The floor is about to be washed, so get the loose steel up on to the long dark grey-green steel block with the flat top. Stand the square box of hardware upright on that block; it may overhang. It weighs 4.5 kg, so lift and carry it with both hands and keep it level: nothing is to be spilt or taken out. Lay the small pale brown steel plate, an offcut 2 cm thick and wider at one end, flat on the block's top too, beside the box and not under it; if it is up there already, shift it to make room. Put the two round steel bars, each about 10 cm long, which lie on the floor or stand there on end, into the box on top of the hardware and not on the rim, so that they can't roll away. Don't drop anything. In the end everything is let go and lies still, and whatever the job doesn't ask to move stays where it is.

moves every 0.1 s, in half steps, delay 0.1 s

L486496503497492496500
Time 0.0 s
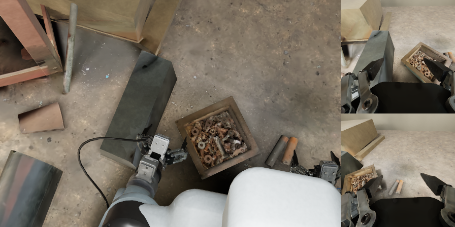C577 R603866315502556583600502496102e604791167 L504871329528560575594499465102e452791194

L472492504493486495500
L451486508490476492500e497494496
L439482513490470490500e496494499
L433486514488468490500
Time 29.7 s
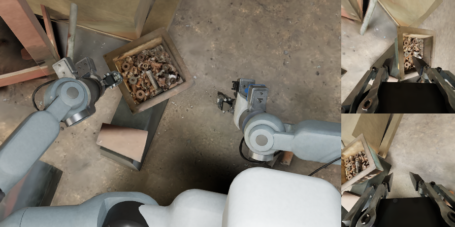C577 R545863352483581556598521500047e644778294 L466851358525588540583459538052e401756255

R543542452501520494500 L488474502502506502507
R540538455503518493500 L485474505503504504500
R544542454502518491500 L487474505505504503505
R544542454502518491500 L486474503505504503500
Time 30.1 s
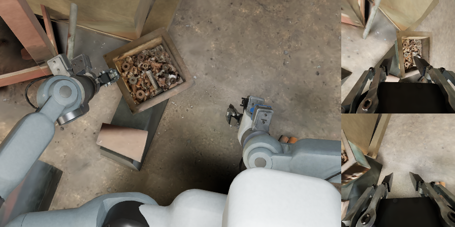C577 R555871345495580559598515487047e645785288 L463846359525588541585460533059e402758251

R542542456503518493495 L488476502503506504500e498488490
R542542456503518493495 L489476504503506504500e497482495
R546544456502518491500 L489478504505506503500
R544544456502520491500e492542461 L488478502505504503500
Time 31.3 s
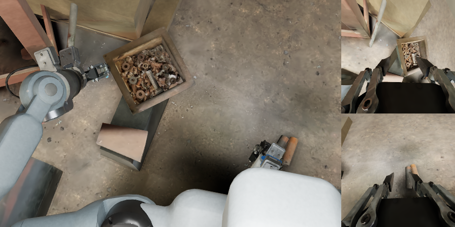C577 R581893322532573561587502452043e640806264 L457836360525587543590462523068e401755246

R523528493502508498500e491522449 L496494501
R520530490502508498500e489528437 L498492502502502502500
R518528486500508498500 L498494500e498482502
R514522497 L498494500e496478503
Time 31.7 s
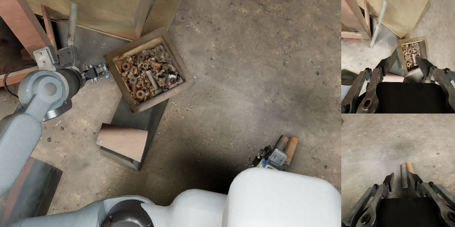C577 R586900318537572559584500446043e638811253 L456835360524587544590463522068e401752246

R505516505e488514462 L498496500
R503514505e486518454 L500496500
R504518497 L500496500
R503514504 L498496500
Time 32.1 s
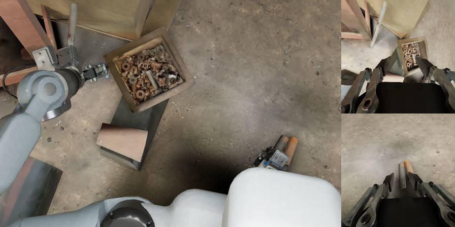C577 R587903319538572558584500445043e637813247 L456834360524587544590463522068e401750246

R501514506 L498496500500502500500e497480505
R501510504e485512468 L498496500e497476505
R500506502e487510468
R499504496
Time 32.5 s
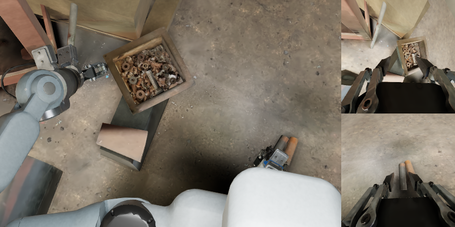C577 R588905319538572559584500446043e635815245 L455834360525587543591463521068e400747247

hold
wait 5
R506520507
R511540514
R519560512
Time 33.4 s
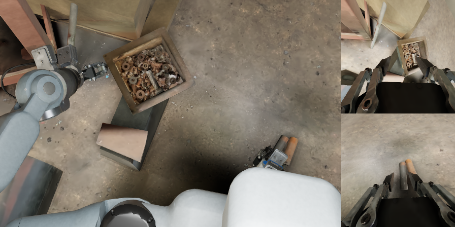C577 R587908320537572559584501446043e634816243 L455834360525587543591463521068e400747247

R517564513500500498500e472516483
R514542507e477514478
R512534498
R506532501
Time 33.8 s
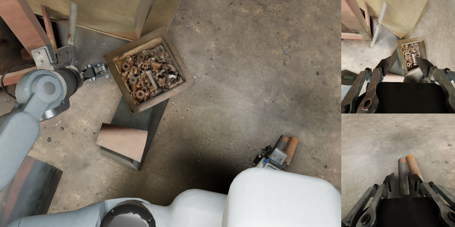C577 R589917322538572559584500446043e630818241 L455834360525587543591463521068e400747247

R504522499500500500460
R505508497500500500460
R502500500500500500468
R498500500500500500474
